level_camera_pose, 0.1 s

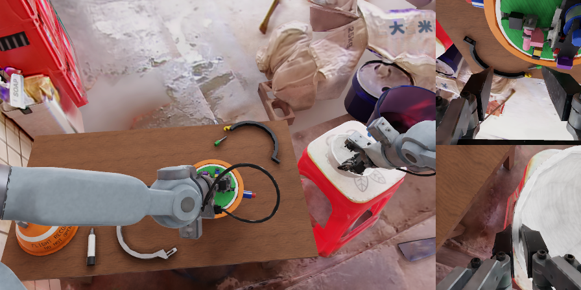R 377 811 390, -23 94 26, 72 -2 69, 10. L 5 745 322, 29 81 51, -96 27 12, 48. Camera 1381, 0 87 50, 100 0 0
R594703347477594526572498569010 L501686331529581551404527512048

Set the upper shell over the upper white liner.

R589700342463589526573511567000 L505686327542579544409539516050
